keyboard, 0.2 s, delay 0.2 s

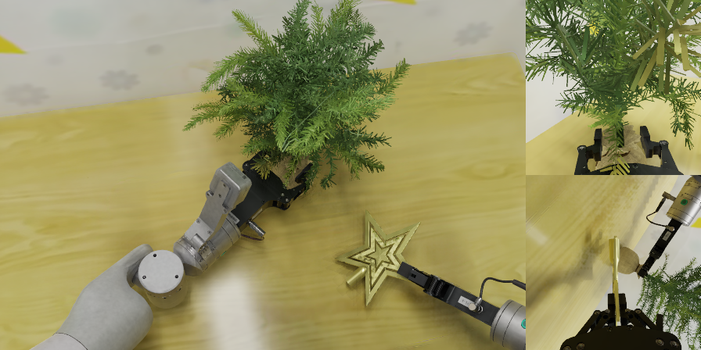R 203 821 227, -70 43 57, -56 -82 -8, 5. L 43 813 393, 68 6 73, 73 0 -69, 46. Camera 893, 0 91 42, 100 0 0

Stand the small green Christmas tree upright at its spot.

R> x5 L> d1 w1 x45
